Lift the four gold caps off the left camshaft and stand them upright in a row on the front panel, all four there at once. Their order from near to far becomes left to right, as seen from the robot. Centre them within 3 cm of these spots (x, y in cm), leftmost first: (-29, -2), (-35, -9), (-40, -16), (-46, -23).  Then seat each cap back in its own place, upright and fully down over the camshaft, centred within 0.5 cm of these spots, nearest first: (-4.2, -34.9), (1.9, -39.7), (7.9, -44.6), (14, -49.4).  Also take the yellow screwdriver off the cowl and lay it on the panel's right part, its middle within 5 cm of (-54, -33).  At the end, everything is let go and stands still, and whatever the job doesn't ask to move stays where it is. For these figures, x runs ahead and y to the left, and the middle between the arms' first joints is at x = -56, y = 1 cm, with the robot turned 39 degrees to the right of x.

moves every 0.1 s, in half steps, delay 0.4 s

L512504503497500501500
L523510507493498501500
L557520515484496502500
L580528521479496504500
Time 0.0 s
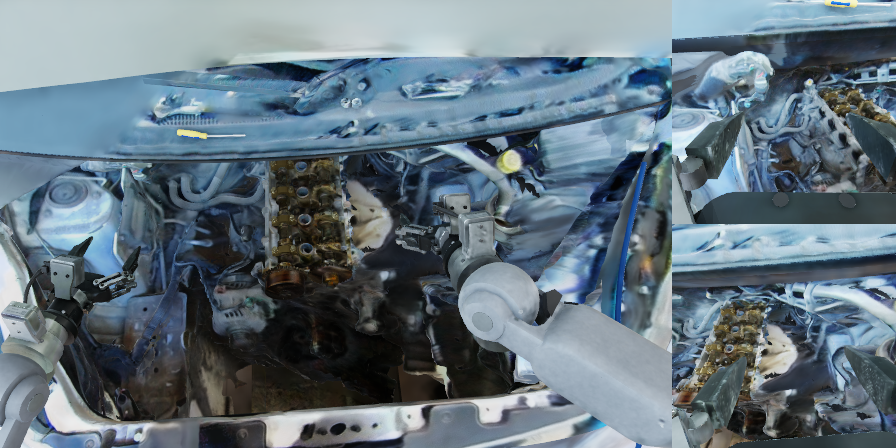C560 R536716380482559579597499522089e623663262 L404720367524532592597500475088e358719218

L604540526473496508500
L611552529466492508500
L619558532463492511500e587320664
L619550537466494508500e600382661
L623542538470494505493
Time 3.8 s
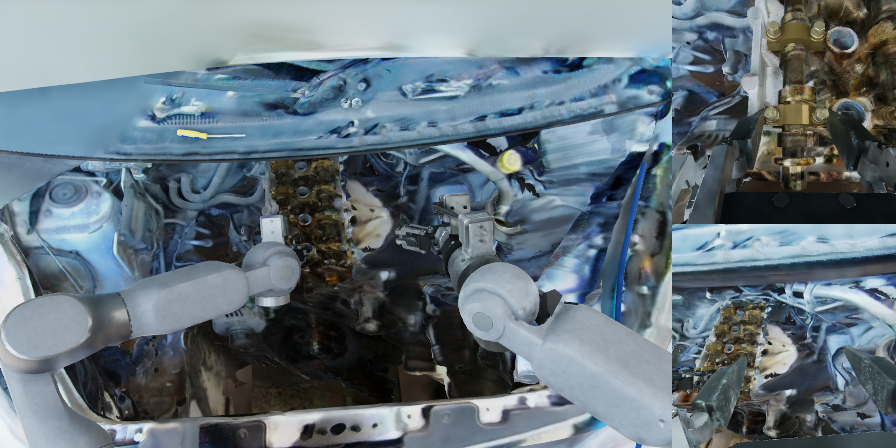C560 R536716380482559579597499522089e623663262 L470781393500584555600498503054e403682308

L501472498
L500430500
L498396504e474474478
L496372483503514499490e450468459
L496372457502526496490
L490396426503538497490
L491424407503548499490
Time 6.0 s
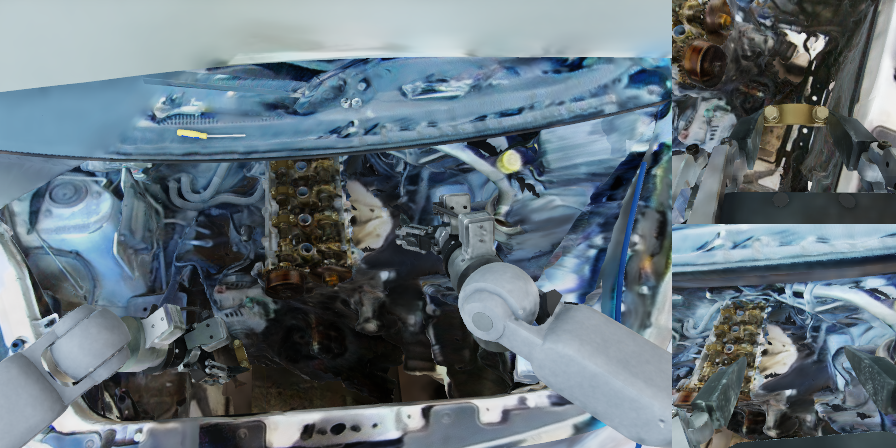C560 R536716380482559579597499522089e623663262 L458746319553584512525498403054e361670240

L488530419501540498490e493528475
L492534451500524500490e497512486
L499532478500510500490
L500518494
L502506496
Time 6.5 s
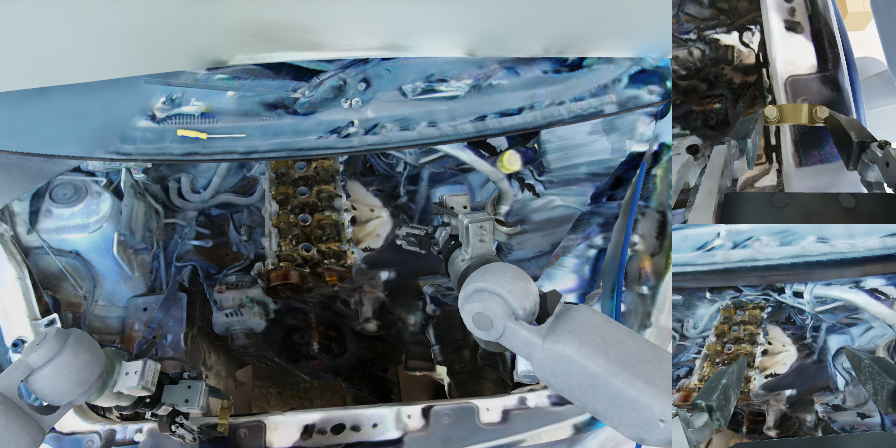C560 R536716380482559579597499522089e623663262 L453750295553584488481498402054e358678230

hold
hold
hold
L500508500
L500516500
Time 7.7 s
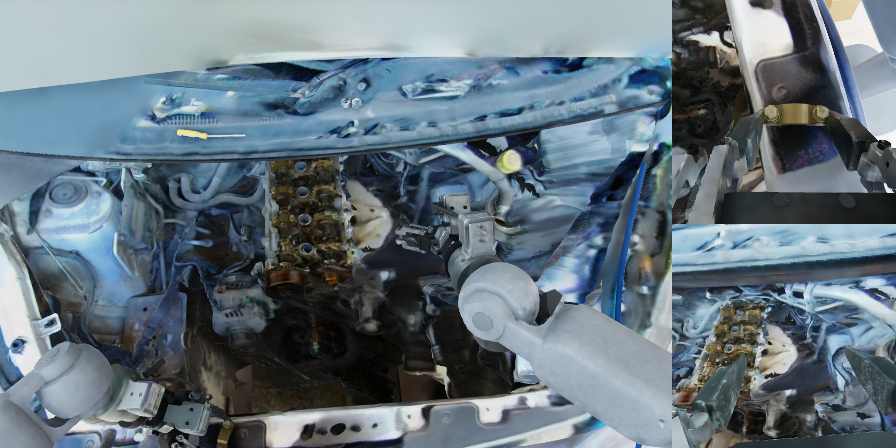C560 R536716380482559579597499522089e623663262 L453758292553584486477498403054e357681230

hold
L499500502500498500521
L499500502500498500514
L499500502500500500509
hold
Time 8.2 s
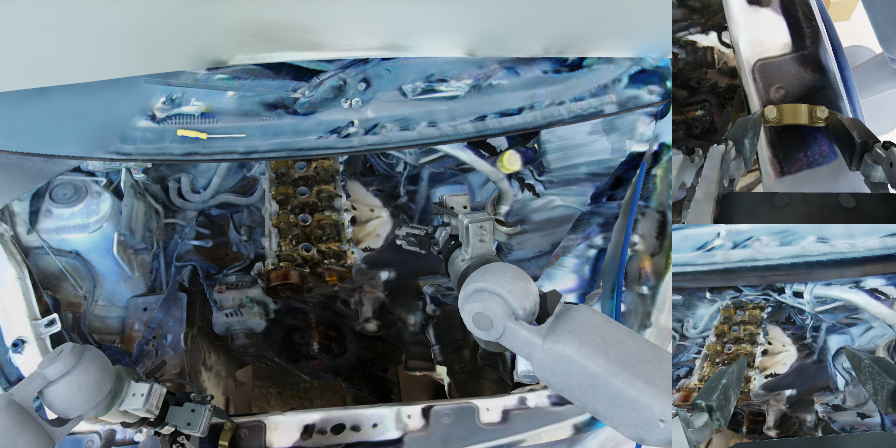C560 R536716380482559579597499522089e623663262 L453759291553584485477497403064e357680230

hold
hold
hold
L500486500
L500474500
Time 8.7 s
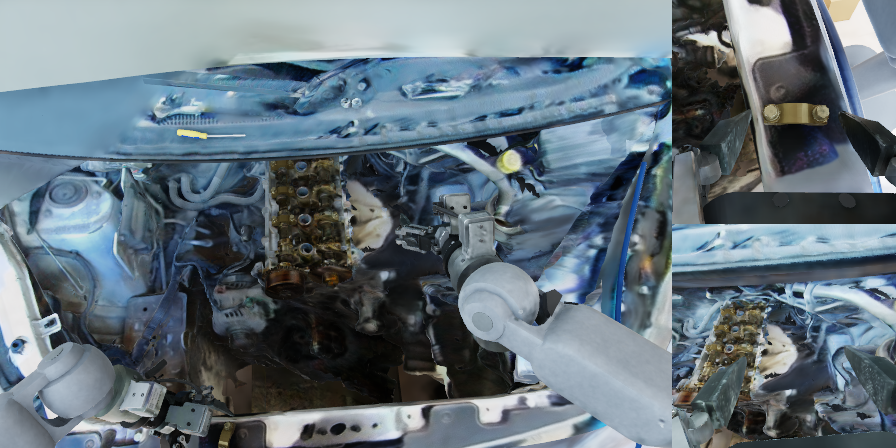C560 R536716380482559579597499522089e623663262 L453759292553584485477497403078e357680230

L501454509503498499500
L503440514503494499500
L507446546505480498500
L511460576505468498500
L514478595503458497500e514454519
L514492601502454494500
L514504601502454494500
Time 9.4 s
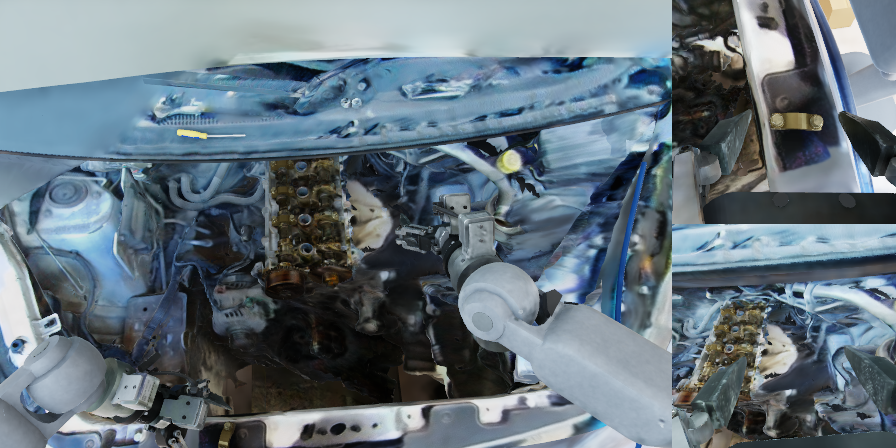C560 R536716380482559579597499522089e623663262 L454748295555583490484498401078e358678230

L516510602502454494500e523446542
L518512601502454496500e531436550
L514514601503452497500
L517514600503454497500
L520512597502456494500e545446573
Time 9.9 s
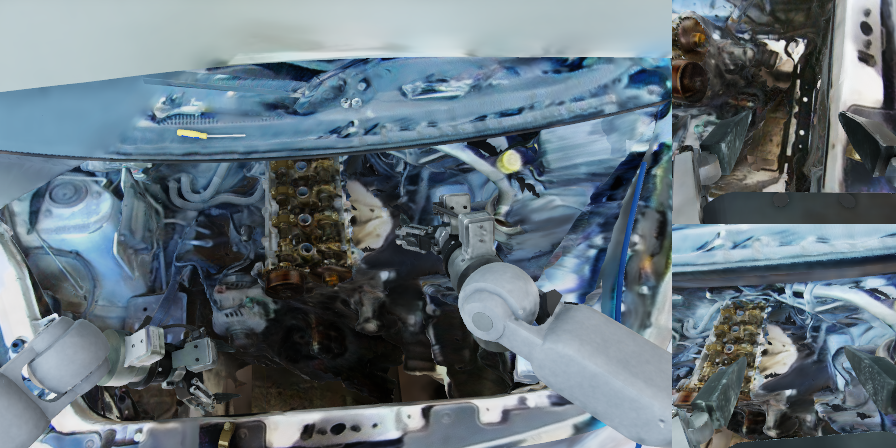C560 R536716380482559579597499522089e623663262 L459745321559579516525501403078e362669237

L521512600502454494500e555442581
L516514602502454496500
L520514602502456496500
L521512604504454495500
L521522604504454495500
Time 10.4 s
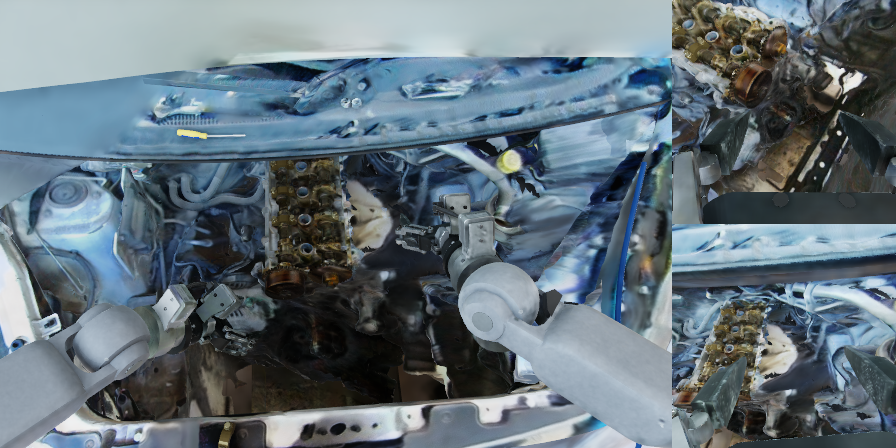C560 R536716380482559579597499522089e623663262 L463747348549576543565501424078e371656254

L520530602502456496500
L516544602502456496500
L514550606503458497500
L508568599501460498500
L507572598500460500500
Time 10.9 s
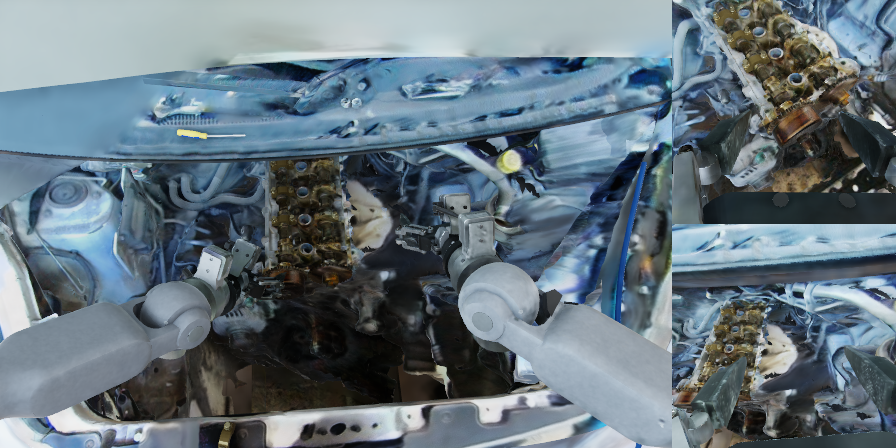C560 R536716380482559579597499522089e623663262 L467752374529573562591499458078e388652278

L505570587500464500500
L507562577500470500500e540590569
L501544555500480500500e511582546
L503530534501488498500
L505510515
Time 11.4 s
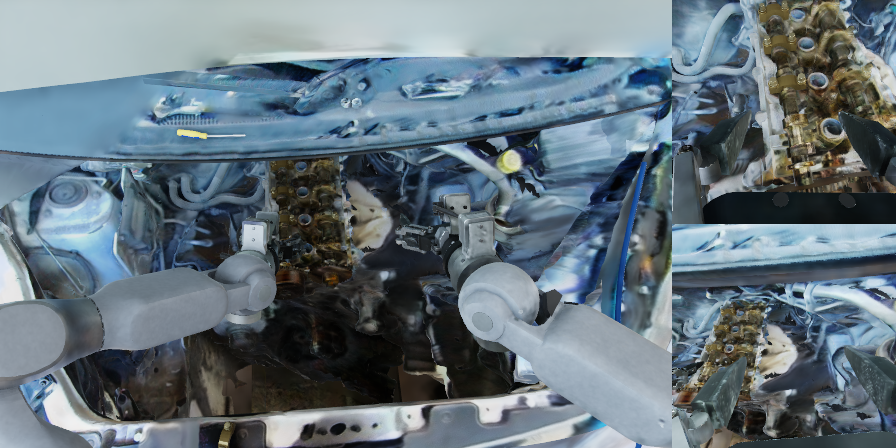C560 R536716380482559579597499522089e623663262 L469768397506572569600499493078e406661300

L504504506e496514505
Le493510501
hold
hold
hold
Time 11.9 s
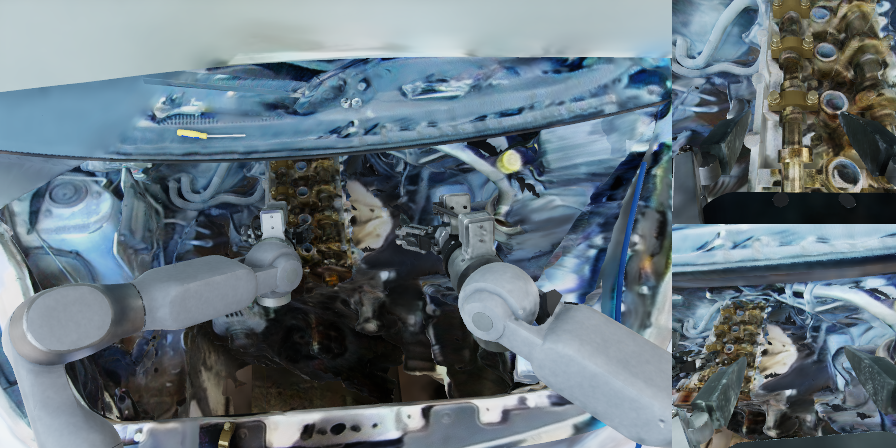C560 R536716380482559579597499522089e623663262 L470774405499572570600499503078e411672309

L499508508
L498516514
L498530525e496542514
L497540533e498552516
L495534526
L498518516
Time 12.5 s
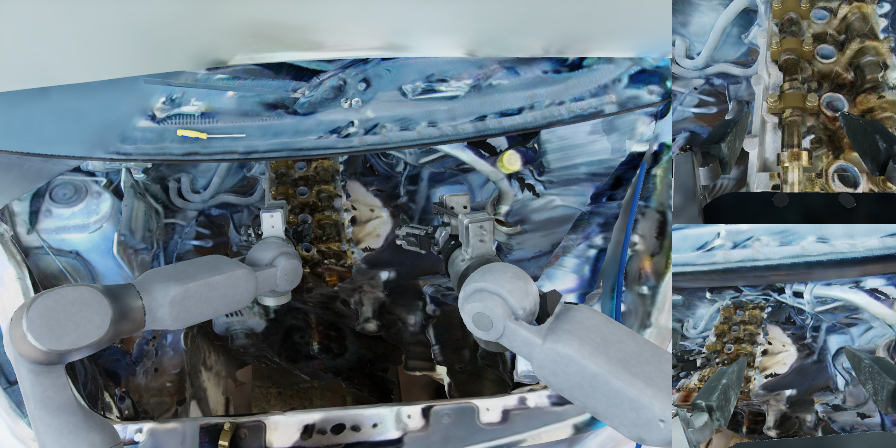C560 R536716380482559579597499522089e623663262 L469775407499572570600499503078e410675310

L503506508501500498460
L502502501500500500460
L502500501500500500468
L502500501500500500484
L502500501500500500484
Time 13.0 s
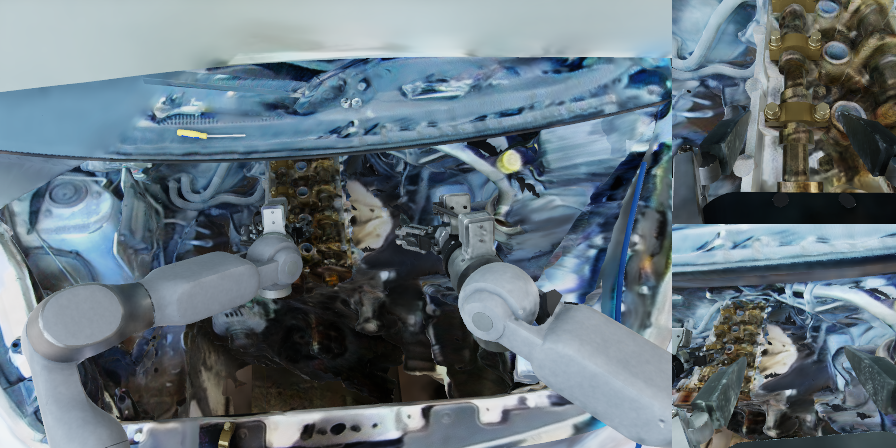C560 R536716380482559579597499522089e623663262 L469781412499572570600499503069e411682312

L503500499500502500484
hold
hold
hold
hold
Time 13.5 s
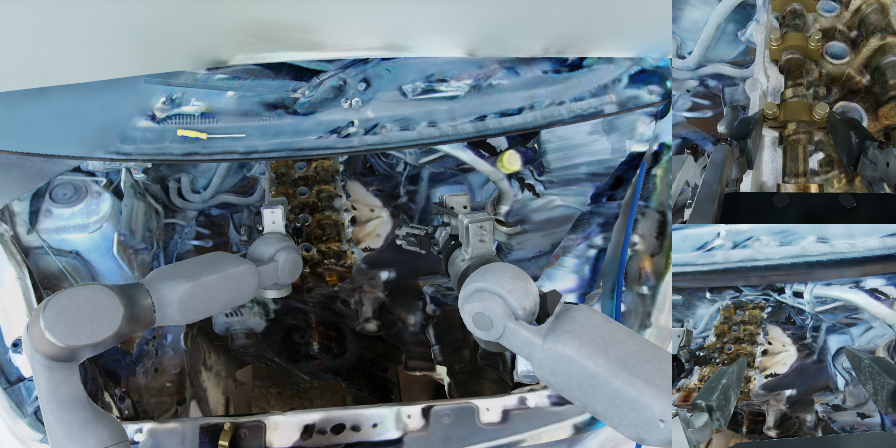C560 R536716380482559579597499522089e623663262 L469781412499572570600499503054e411682312

L500486500
L500472500
L500450494
L502438486500504500490
L507430453501518498490e445464462
L508430423501528498490e422458443
L513432397498534499490
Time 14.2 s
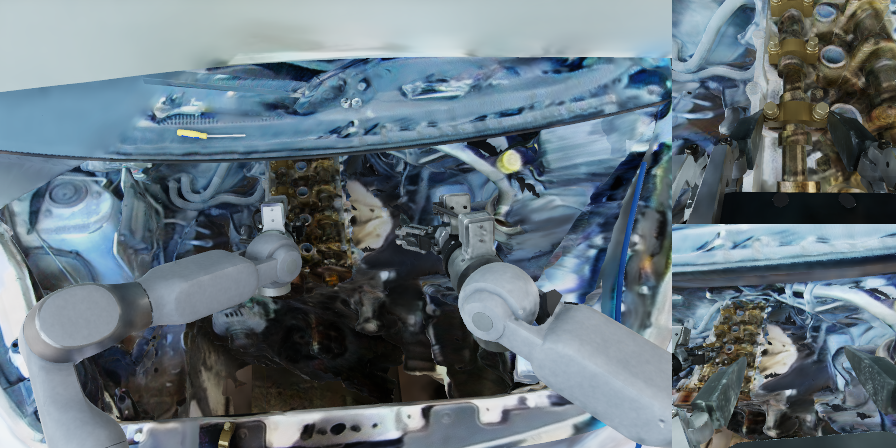C560 R536716380482559579597499522089e623663262 L468777411499572570600499503054e408679309

L519430387500538500490
L515436382500542500490
L512450379500544500490
L511460381500544500490
L509468380500546500490
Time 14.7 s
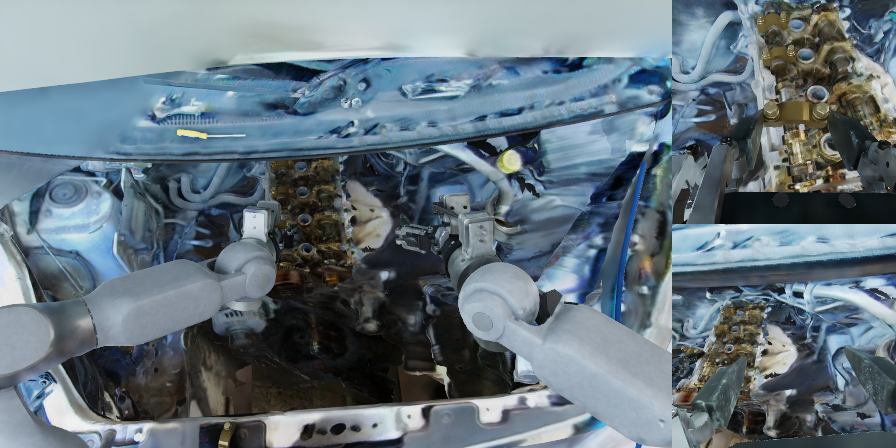C560 R536716380482559579597499522089e623663262 L470759394515572568598499479054e393670296

L508478382500548500490
L507486386498548499490
L507490386498550499490
L505490389500550500490
L505492389500548500490e470508422
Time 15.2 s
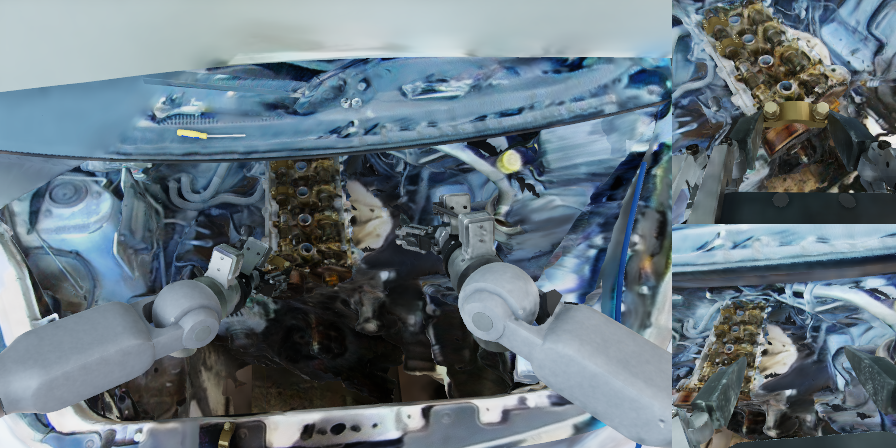C560 R536716380482559579597499522089e623663262 L472749365542571556581499441054e374667273

L505492389498548499490e479502431
L502492392500548500490
L503490395500548500490
L506492392498548499490
L505492394501548498490e494502467
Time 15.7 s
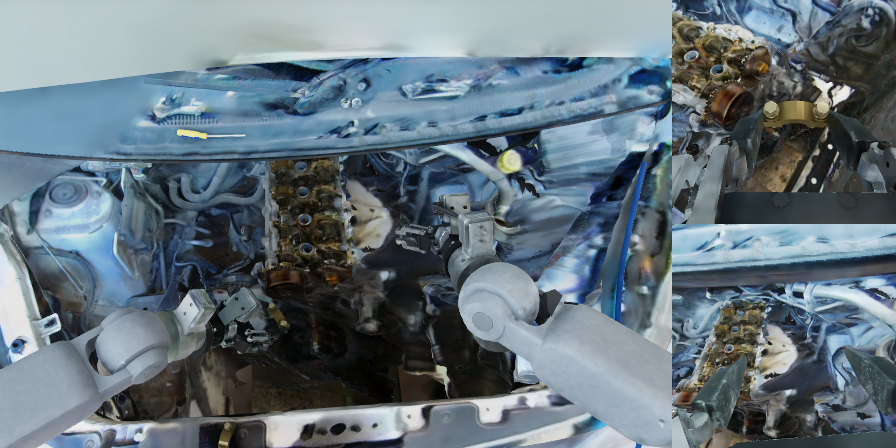C560 R536716380482559579597499522089e623663262 L474747336562572531546499411054e363672253

L505500394501548498490e497498475
L504508393500548500490
L504522406498542499490
L505532420498536499490
L504538450497522501490
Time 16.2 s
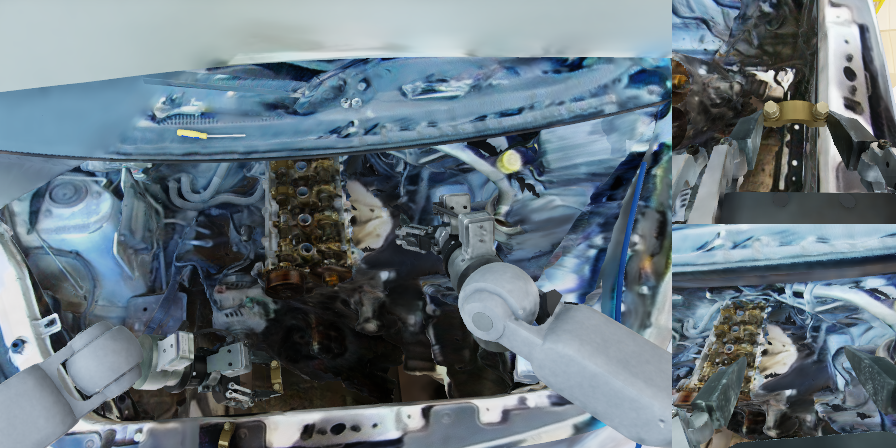C560 R536716380482559579597499522089e623663262 L475746309570572502503499400054e359675244

L503534473497510501490
L501520492
L500508494
hold
hold
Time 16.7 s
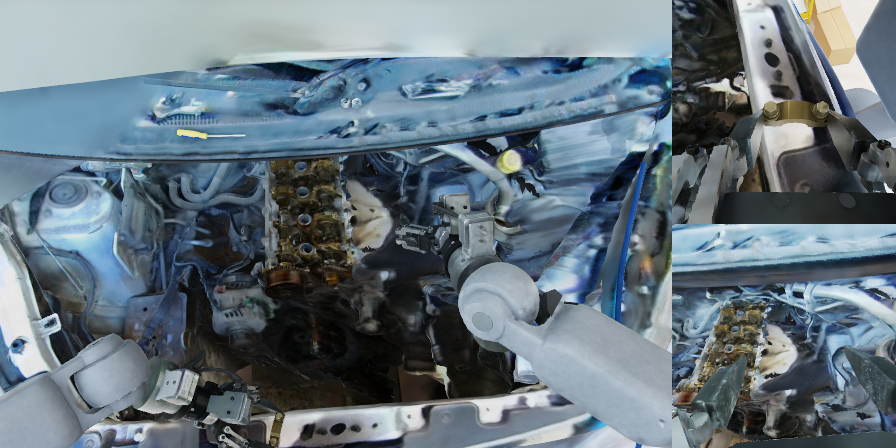C560 R536716380482559579597499522089e623663262 L476753293567572484477499403054e359675244

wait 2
L500510500
L500518500
L501524498
L501524498
L501518498500500500505
L501510498
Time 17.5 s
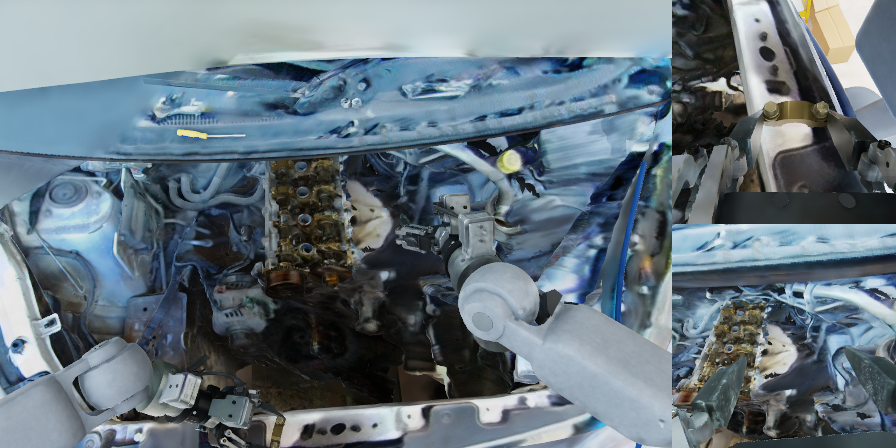C560 R536716380482559579597499522089e623663262 L476755293568572483477499403054e359675245

L501504498500500500509
hold
L500502500500500500514
hold
L500502500500500500521
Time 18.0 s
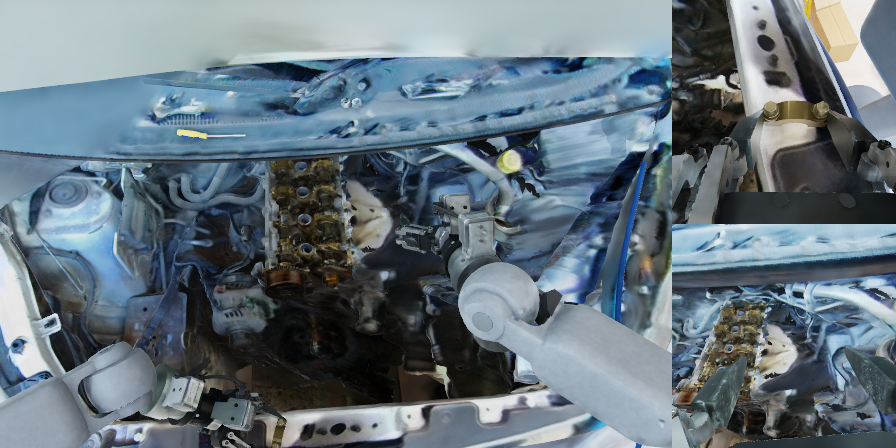C560 R536716380482559579597499522089e623663262 L476759293567572483477499403054e360676247

L500502500500500500514
L500500500500500500509
hold
hold
hold
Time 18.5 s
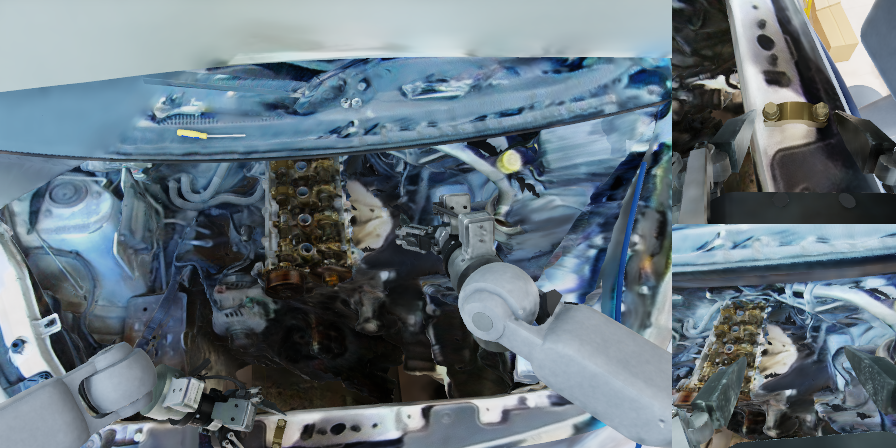C560 R536716380482559579597499522089e623663262 L476759293568572483477499403075e360676247

L500488500
L500474500
L500452506501498498500
L500438515501494498500
L499446549503480499500
L495458580505466498500
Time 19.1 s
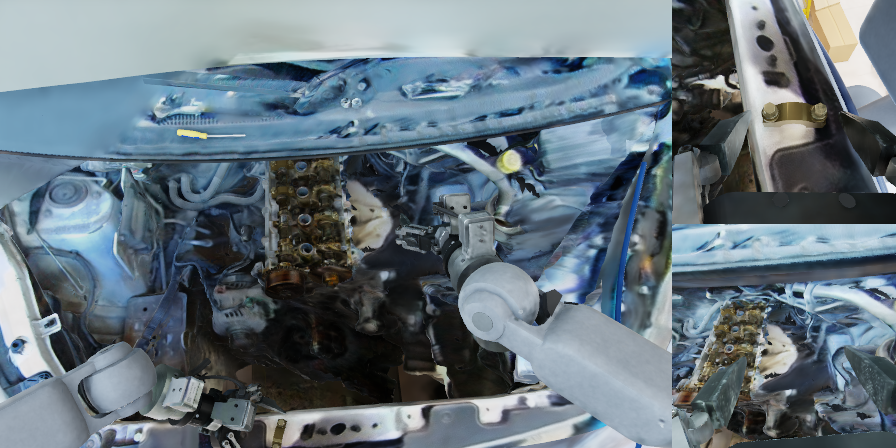C560 R536716380482559579597499522089e623663262 L476757292567572483477498403078e359676246

L493476599506456496500
L494488608504452495500
L492498607502452494500
L490506606502452494500
L493508605502452494500
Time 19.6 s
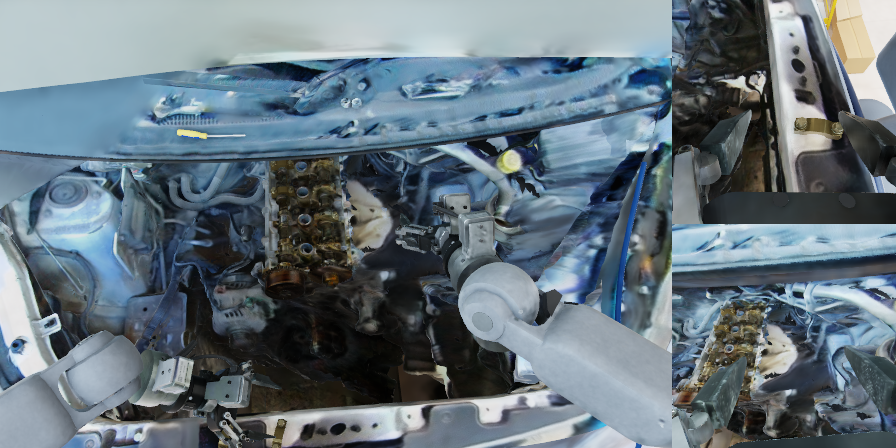C560 R536716380482559579597499522089e623663262 L476746306571570499499500400078e359676242

L494510604503452497500
L494510602503454497500e522462551
L495510600502454494500e528460562
L492512603502452496500
L494512604502452496500
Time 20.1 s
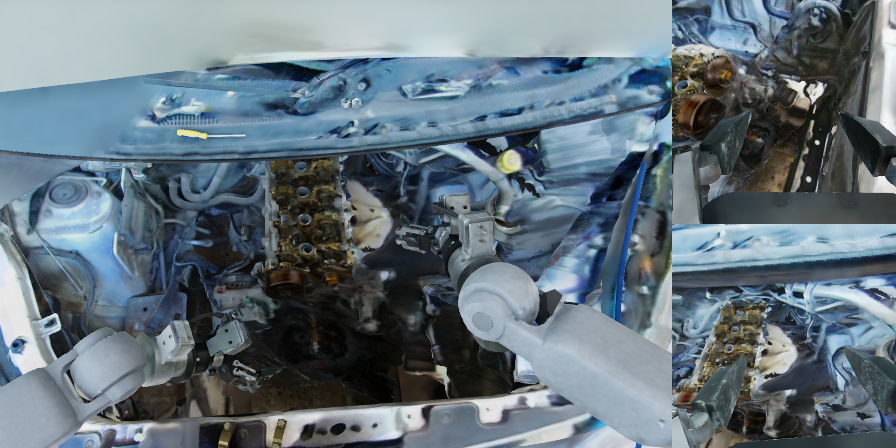C560 R536716380482559579597499522089e623663262 L474747333567566533543502410078e361674247

L497510605503454497500
L496512607502454496500
L497516611502456496500
L495522615503456497500
L494532619503460497500
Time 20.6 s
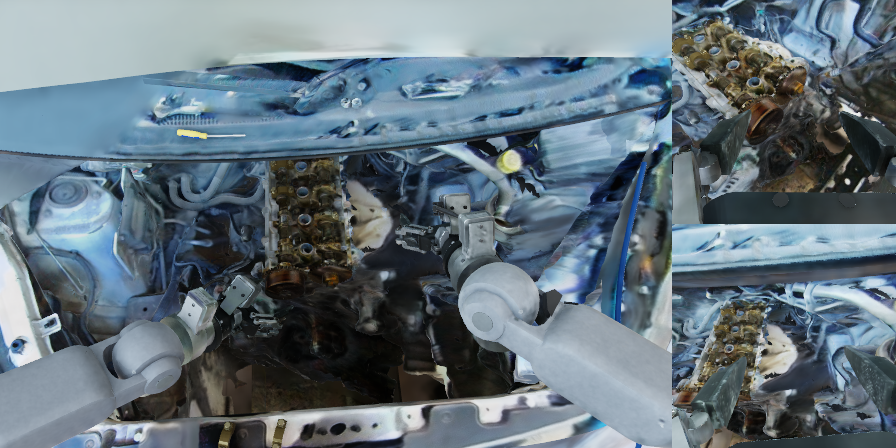C560 R536716380482559579597499522089e623663262 L472749359549563561577501437078e370667265

L494540619502462496500
L489548624501464498500
L492552622500468500500
L489556624502470501500
L487556625503470499500
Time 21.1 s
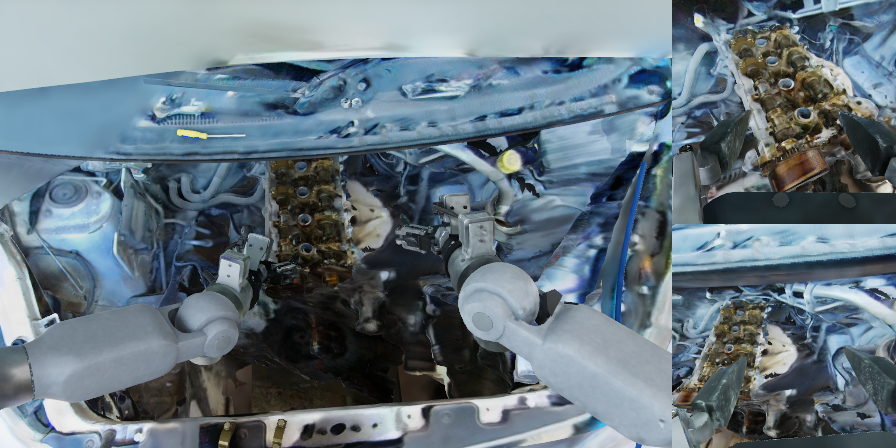C560 R536716380482559579597499522089e623663262 L471756387525560576595499470078e387667290

L487552609500474500500
L487542599500476500500
L488526569503482499500e538552529
L492516544503488499500e519544517
L495508522
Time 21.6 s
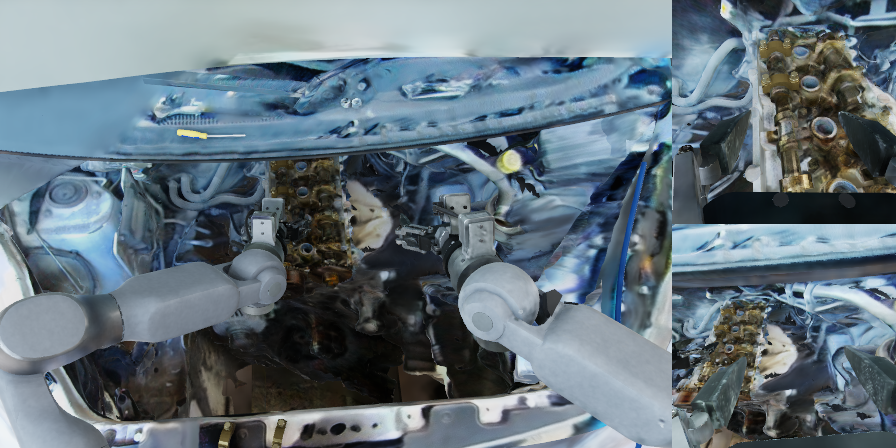C560 R536716380482559579597499522089e623663262 L470770415505561579600499494078e405678308

L501500509
hold
hold
hold
L498508510
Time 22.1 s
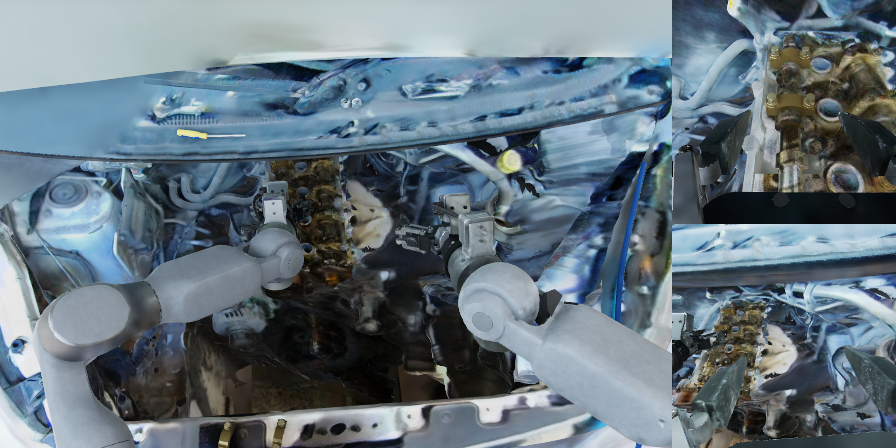C560 R536716380482559579597499522089e623663262 L468774424498560580600499503078e412687314

L496516520
L494530530
L493538538
L492532529e508540508
L494520519e500534504
L496508509498500499460
L498502506500500500460
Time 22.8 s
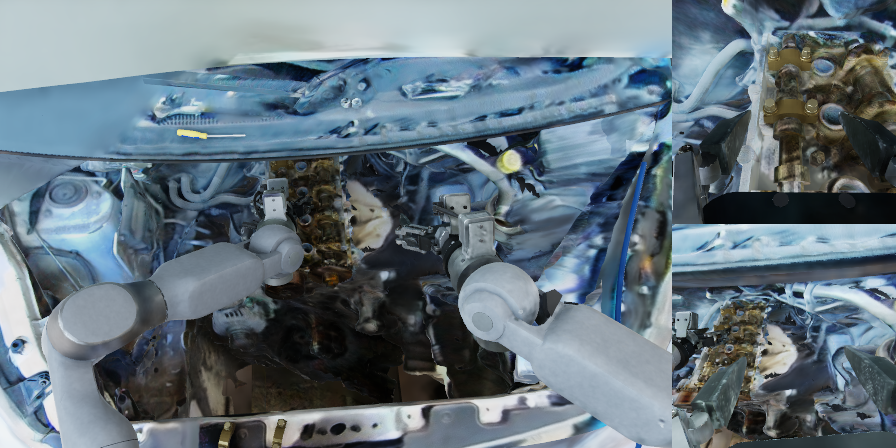C560 R536716380482559579597499522089e623663262 L468779430499560580600499503078e414690315

L499498502500500500468
L500498500500500500484
L500498500500500500483
L499498502500500500483
hold
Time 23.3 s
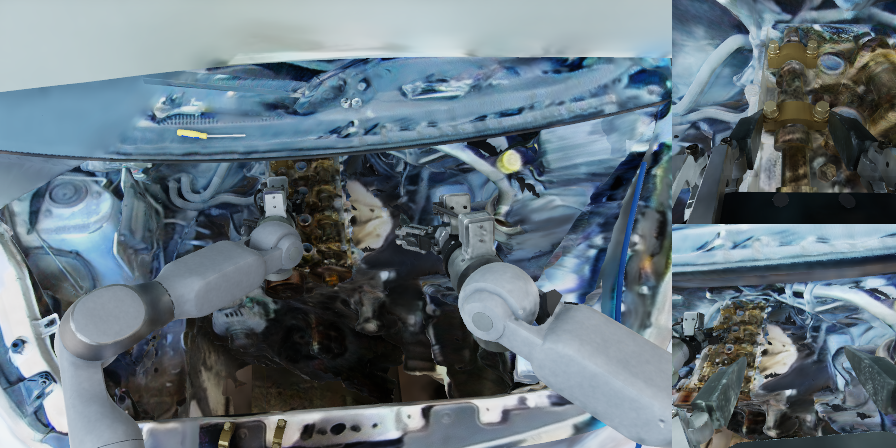C560 R536716380482559579597499522089e623663262 L467781432498560580600499502054e415695316

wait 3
L500484500
L500472500
L501452492
L503446482500504500490
L511444444501514498490e441466471
L514448408500520500490e420460458
L521454377498526499490
